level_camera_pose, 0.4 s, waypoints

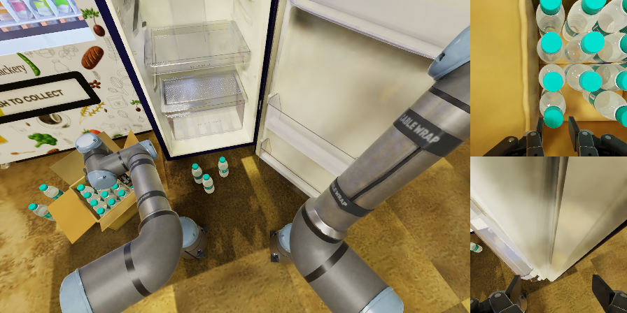R 463 364 305, 2 88 48, 100 2 -7, 88. L -498 893 417, 0 100 0, -76 0 65, 35. Camera 1087, -1 85 53, 100 1 0
R616591326502588548600502493088 L375723354500600500424500565035

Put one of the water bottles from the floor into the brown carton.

L338712345500600500424500565052
